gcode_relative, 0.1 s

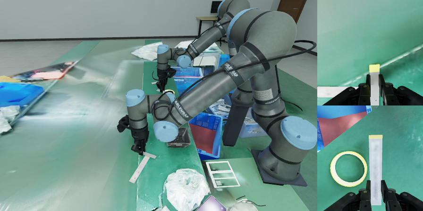R 583 -259 58, 0 0 -100, 38 93 0, 23. L 608 291 17, -1 1 -100, -24 -97 0, 18. Camera 443 797 642, 13 -82 -56, -99 -15 -1

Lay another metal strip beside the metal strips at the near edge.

T1 G91 G1 X-10.7 Y27.0 Z0.3 A0.0 B0.1 C4.6 S13.0
T2 G91 G1 X0.0 Y0.0 Z0.0 A0.0 B0.0 C0.0 S8.2
